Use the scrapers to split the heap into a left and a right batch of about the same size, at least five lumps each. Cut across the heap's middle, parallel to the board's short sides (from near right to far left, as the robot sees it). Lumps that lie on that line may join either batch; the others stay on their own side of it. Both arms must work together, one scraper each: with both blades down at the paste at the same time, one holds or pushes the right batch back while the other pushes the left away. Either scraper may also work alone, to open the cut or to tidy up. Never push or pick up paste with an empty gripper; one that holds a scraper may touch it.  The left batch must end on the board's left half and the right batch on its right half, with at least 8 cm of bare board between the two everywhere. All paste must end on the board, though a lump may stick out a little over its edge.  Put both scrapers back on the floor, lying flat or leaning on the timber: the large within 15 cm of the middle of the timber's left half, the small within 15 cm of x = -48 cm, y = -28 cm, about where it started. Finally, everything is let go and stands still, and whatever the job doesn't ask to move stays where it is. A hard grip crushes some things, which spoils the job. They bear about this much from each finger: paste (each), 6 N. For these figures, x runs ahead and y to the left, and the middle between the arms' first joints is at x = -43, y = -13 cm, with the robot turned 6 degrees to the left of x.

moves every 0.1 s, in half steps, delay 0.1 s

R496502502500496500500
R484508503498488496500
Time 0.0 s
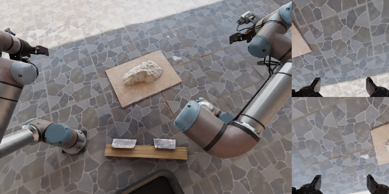C563 R624658411497587548400500493088 L363660390495587548400500491088

R463518505499474492500
R439530507497456486500
R415544509498436480500
R391556507496418476500
R367566501496402470500
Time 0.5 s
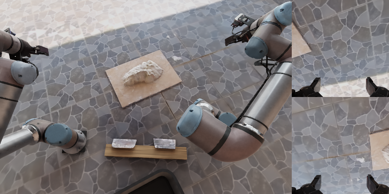C563 R616662412493588546404506473088 L363660390495587548400500491088

R348576494497388468500
R333582484499376464500
R320588471501366462500
R313594457503360462500
R310596442505356462500
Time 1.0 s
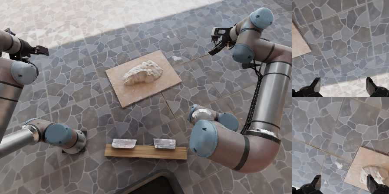C563 R592674411483591538440520423088 L363660390495587548400500491088

R311598428507354462500
R318596415509356465500
R329592406511360467500
R344588401511366469500
R362580398510376473500
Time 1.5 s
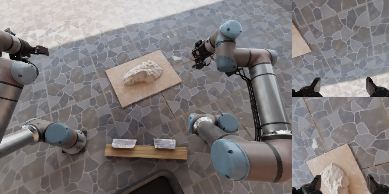C563 R565688399476594525513529405088 L363660390495587548400500491088

R382572402510388477500
R401562412510404481500
R424550426507422485500
R446538443505444488500
R467524463505464492500
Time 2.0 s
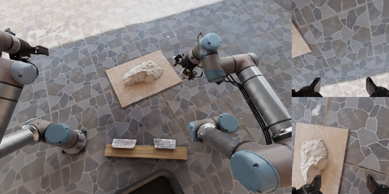C563 R549697386475595517561529426088 L363660390495587548400500491088

R482514478502480496500
R491508489502490498500
R494504496
hold
hold
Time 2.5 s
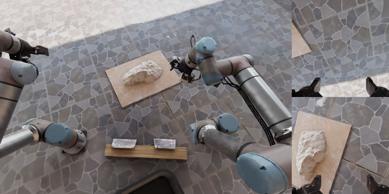C563 R547699383475596516567529432088 L363660390495587548400500491088

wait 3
R498502496500496500500
R489508487500486498500
R476518470502472494500
R460530449505452492500
R446542425507434489500
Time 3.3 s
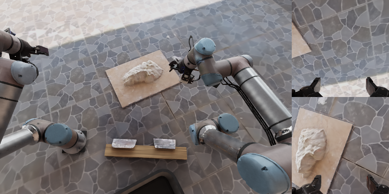C563 R545701381476596515573528437088 L363660390495587548400500491088

R434554402509414485500
R428564378511396483500
R425572357514382481500
R429580338516370481500
R434584322516360481500
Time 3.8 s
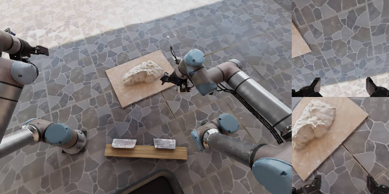C563 R534710364478597508596523482088 L363660390495587548400500491088

R445588311518354481500
R458590304518348481500
R474588301517348483500
R490586303517350483500
R504582310515354485500
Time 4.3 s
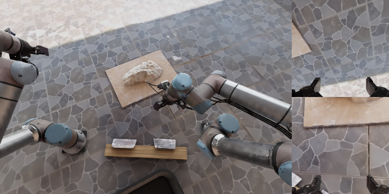C563 R527723336484599502582512557088 L363660390495587548400500491088

R517578321515362487500
R525570338513370489500
R530562356513384491500
R532554378511400491500
R530542404509420493500
